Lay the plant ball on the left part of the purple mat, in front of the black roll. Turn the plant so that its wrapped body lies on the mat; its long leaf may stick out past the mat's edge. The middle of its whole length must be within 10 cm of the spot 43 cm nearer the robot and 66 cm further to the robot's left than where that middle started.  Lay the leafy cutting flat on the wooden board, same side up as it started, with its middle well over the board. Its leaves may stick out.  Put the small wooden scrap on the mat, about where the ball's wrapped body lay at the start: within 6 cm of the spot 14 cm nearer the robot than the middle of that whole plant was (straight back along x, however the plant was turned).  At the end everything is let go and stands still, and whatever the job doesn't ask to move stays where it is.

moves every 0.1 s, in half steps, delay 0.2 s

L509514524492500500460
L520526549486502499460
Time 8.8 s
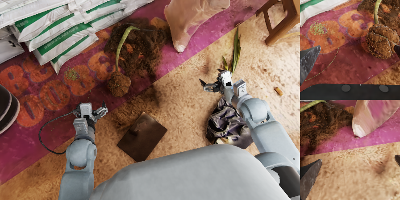C575 R568743351462557573588497547102e621675213 L435742320490560580599501511102e438687169

L525520565488502497460
L523524562486502499475e482532584
L525528563486502499487e464526592
L521524562488504499495
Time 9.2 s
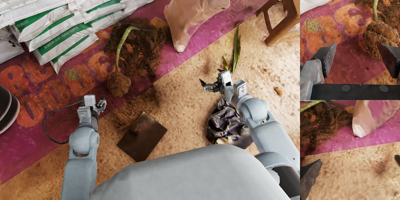C575 R568743351462557573588497547102e621675213 L438747328491567573599501511057e437692181

L522528560485502501500
L519530561483504502500e393476624
L524526560485506503500e421476618
L516526561485504503500
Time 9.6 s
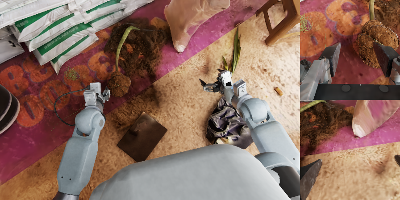C575 R568743351462557573588497547102e621675213 L443753340493575565599500510048e425694200

L523530562484504501500
L514526560485502503500
L512526560487502503500
L518528559485502501500
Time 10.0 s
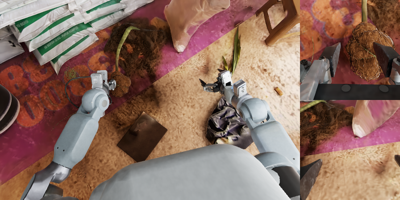C575 R568743351462557573588497547102e621675213 L448759352495582556600500508048e414689224

L517526555485502501500e496464604
L504514538491502502500e493468570
L500512531493502503500
L507518526493502503500
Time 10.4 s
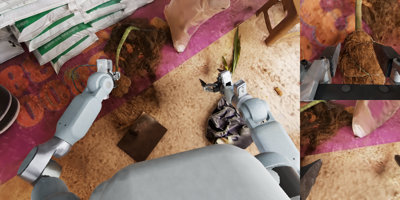C575 R568743351462557573588497547102e621675213 L452764362496588548600500507048e413684243

L511514527494500501500
L508512520494500501500e500472549
L504508519496500501500e495468544
L498506518497502503500
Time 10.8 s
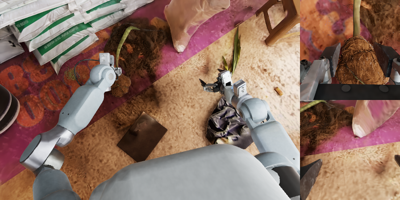C575 R568743351462557573588497547102e621675213 L454767367496590544600501506048e415681252

L499506514496502501500
L505506513
L505506515496500499500e498472536
L504506509e492466537
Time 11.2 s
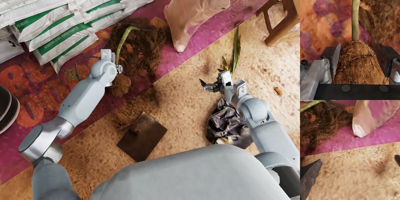C575 R568743351462557573588497547102e621675213 L454768370496591541600502505048e415677259

L494500509
L495500503
hold
hold
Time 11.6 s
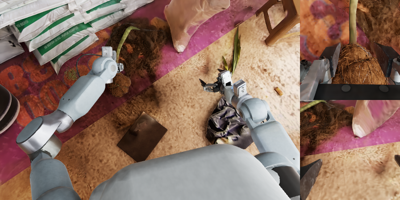C575 R568743351462557573588497547102e621675213 L455769372497592540600501505048e415673264

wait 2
L496528511
L495556523
L489566524
L486546515e527488535
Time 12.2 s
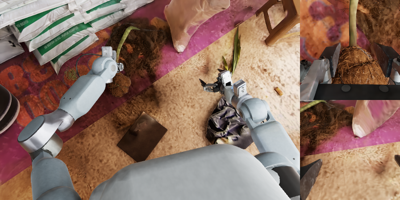C575 R568743351462557573588497547102e621675213 L455772374497591541600501505048e417673265

L486538515e524484532
L490534518
L493534513499498504500
L490528510
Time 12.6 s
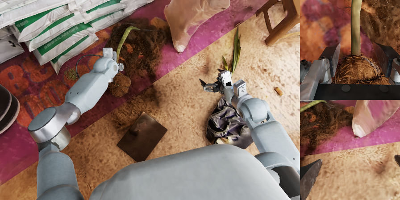C575 R568743351462557573588497547102e621675213 L454782378497592540600501505048e423672271

L494522509
L494516507e517490518
L494514507e515490517
L494512509
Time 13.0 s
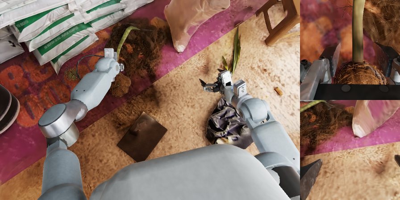C575 R568743351462557573588497547102e621675213 L454787380496592540600502506048e430672274

L496514507
L497514505
L497508503
hold
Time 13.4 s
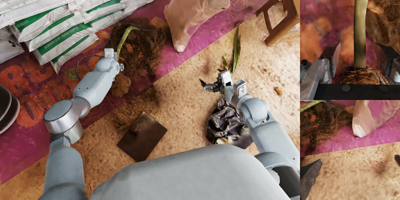C575 R568743351462557573588497547102e621675213 L453790381496592540600502506048e433671277

hold
L504500501
L504500501
hold
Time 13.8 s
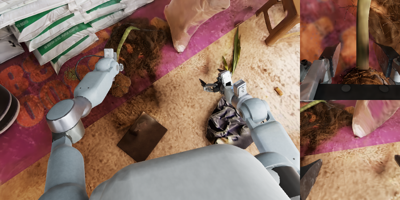C575 R568743351462557573588497547102e621675213 L452791381495592540600502506048e434671277

hold
hold
L502500500500500500460
L502500500500500500460
L500500500500500500463
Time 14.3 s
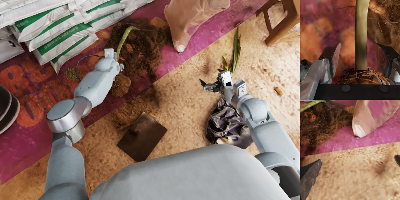C575 R568743351462557573588497547102e621675213 L453791382495592540600502506043e434671277

L498500500500500500482
L498500500500500500490
L498500500500500500493
L498500500500500500493
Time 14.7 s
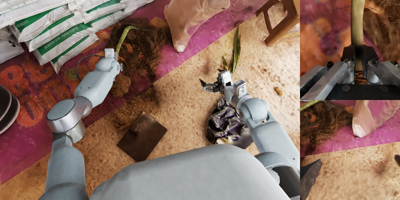C575 R568743351462557573588497547102e621675213 L453791382496592540600502506008e434671277

L498500500500500500493
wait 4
L501478496
L502456492
L508430471500498498493
L517412448501498496493
L518440434503496495493
